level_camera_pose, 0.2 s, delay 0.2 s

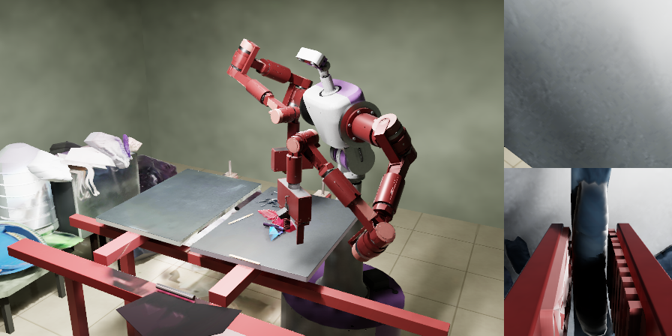R 157 737 1807, -1 100 -1, -97 -1 -25, 11. L 132 732 1401, 2 100 1, -34 -1 94, 92. Camera 810, 0 34 94, 100 0 0
R539684702499600499403499475011 L533683600502600501466499594092

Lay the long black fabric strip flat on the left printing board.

R543687697499600500403499476000
